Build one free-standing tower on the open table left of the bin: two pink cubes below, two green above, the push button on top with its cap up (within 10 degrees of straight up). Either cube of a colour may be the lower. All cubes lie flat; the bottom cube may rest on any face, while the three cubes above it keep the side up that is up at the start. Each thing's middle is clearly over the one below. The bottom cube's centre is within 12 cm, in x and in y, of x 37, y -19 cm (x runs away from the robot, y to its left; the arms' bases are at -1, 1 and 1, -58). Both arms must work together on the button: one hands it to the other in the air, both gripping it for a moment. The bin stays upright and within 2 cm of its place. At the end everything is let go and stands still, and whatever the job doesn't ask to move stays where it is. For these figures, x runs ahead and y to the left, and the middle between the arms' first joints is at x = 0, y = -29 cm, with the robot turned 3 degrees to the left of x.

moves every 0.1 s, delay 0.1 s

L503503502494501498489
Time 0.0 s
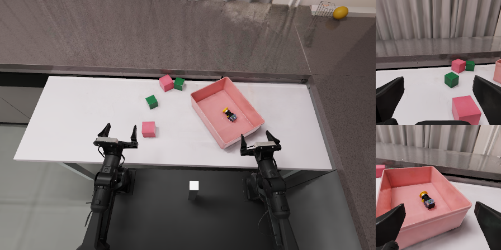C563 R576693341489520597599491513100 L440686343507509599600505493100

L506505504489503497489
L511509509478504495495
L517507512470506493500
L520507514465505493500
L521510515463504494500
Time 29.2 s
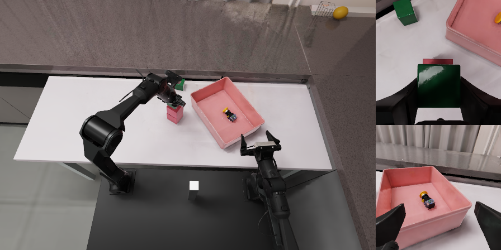C563 R576693341489520597599491513100 L491694379521593530584499445049

L502499511506501501490
L502499511506501501490
L502499512506501501490
L502499511506501501490
L502499511506501501490
L502498512506501501490
L502498512506501501490
L502499511506501501490
L501499511506501501490
L502499512506501501490
L502499512506501501490
L502498511506501501490
L502499511506501501490
L502499512506501501490
L501499512506501501490
L502499511506501501490
L502499511506501501490
L502498512506501501490
L502499512506501501490
L502499511506501501490
L502499511506501501490
L502499512506501501490
L502504512507501501490
L502509513507501501490
L503515514507501501490
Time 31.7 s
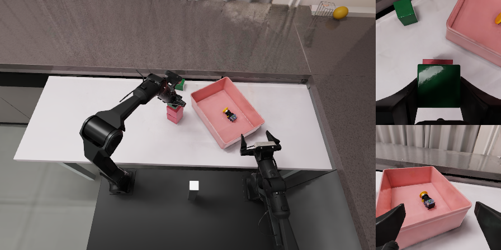C563 R576693341489520597599491513100 L491695379521593531584499446049

L504518515507502501490
L504514514507502501490
L504510512507502501490
L504504511507502501525
L503504509506502502525
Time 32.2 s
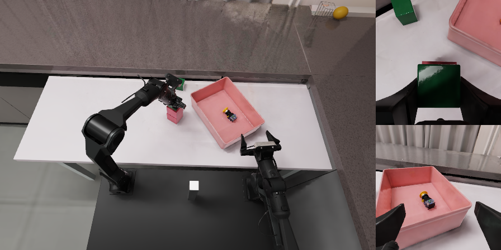C563 R576693341489520597599491513100 L492700380521592532584499446050

L502504509505502502520
L502502510506502502500
L502501510506502502500
L502501510506502501500
L501501510506502501500
R499501502496499498460 L499487506506502501500
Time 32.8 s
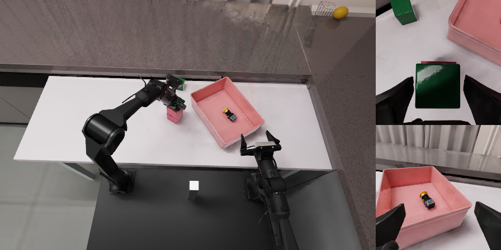C563 R576693341489520597599491513100 L492701380521592532584500446072

R498502504491499497460 L496473503506501501500
R496502512481498494471 L492450501506499501500
R494499518475496492490 L490433501507497501500
R492499526470494489500 L492441523507494501506
R490502529467493487500 L494457545507491501506
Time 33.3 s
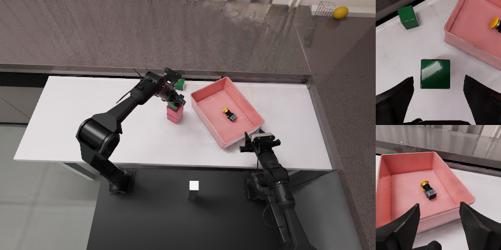C563 R574695345488547588598489519056 L491683379522591534585499447075

R489505533466491485500 L497482566508489501500
R489507535466490484500 L500501577508489501500
R488510538467489482500 L501514580508490501500
R489513539467487481500 L501519579509490500500
R490517537469487480500 L501528572509490500500
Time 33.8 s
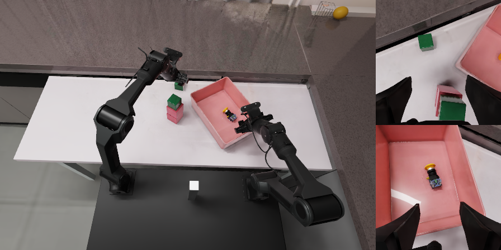C563 R568699362492584554590484540056 L493685404518591538591499459078

R492519532470487481500 L501533566511490500500
R497514519478490485500 L502542553511491500500
R500509507483492488500 L502547542511492499500
R504501497490496492500 L502533529511494499500
R506495492494498495500 L502520520511496500500
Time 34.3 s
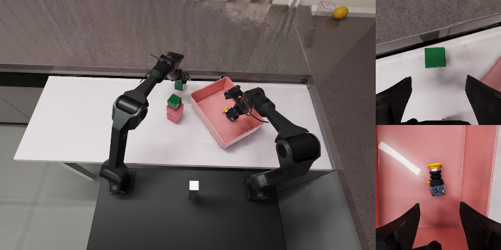C563 R564708375501596527581483556056 L494709420513590541596499472078

R507492489497499497500 L502501516511499500500
R507491489497499497500 L502489514511501500500
R507491489497499497500 L503484513510502501500
R507491489498500497500 L503483511510502501500
R507491488498500497500 L503483511510502501500
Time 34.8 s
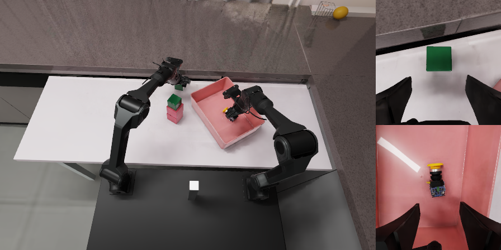C563 R564708375502597526580483557056 L493714421512590543597499475078

R507491488497500497500 L503483511510502501500
R507491488497500497500 L503483511509502501500
R507491488497500497500 L503483511509502501500
R507491488498500497500 L503483511509503501500
R507491489498500498500 L503482511509503501500
R507491489498500498500 L503483511509503501500
R507491489498500498500 L503483511510502501500
R507491489498500498500 L502482511510502501500
R507491489498500498500 L503482511509502501500
R507491490498500498500 L503482511509503501500
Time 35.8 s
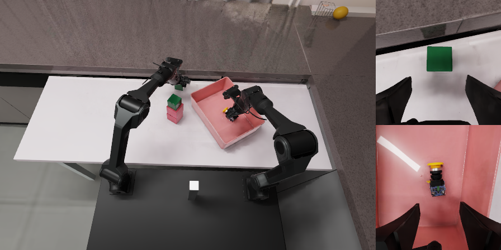C563 R564708374502597525580483557056 L493714421512590543597499476078

R506491490 L503482511509503501500
R506491490 L503482511509503501500
R506491491 L503482511509502501500
R506491491 L503482511509502501500
R506491491 L502482511509502501500
R506491491 L503482511509502501500
R506491491 L503482511509502501500
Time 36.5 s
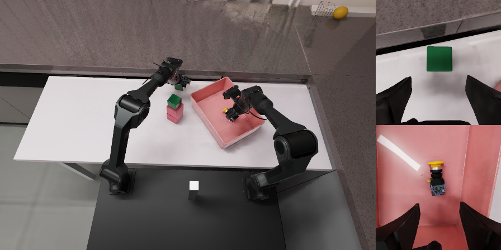C563 R565707374502597525580483558056 L493714421512590543597499475078

R505493493 L503482511509502501500
R504496496 L503482511509502501500
R502498498 L503482511509502501500
L503483510509502500500
L503486507507502500500
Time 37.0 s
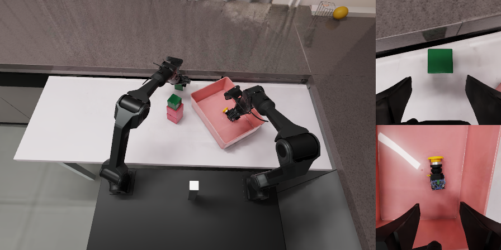C563 R566706372503597524580483558056 L493712423511588546597501474078

L502489504504501500500
L501492502
L501493502
L500494501
L500494501
